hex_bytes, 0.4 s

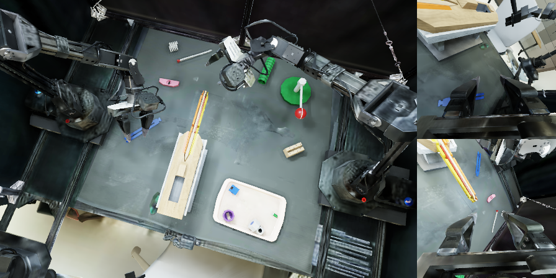R 17 758 409, -74 67 -2, -54 -58 62, 61. L -229 823 224, 3 54 -84, -69 -59 -41, 50. Camera 936, 0 97 25, 100 0 0

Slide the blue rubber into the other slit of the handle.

8068057FE80C80580400070D7FD7FE7F35DAAD8383
